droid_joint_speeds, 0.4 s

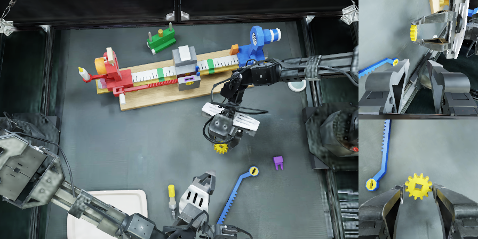R joints -20 11 31 49 60 -109, -22 -110 73, -63 19 -75, 45 88 -16, 39. L joints -31 35 -13 62 72 -28, -116 -66 146, 65 -55 -53, 54 -17 83, 26. Camera -171 13 885, 27 -1 -96, -3 -100 0

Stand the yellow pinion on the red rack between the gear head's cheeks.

[0.00, 0.00, 0.00, 0.00, 0.00, 0.00, 1.00, 0.05, 0.19, -0.04, 0.13, 0.06, -0.16, 0.62]
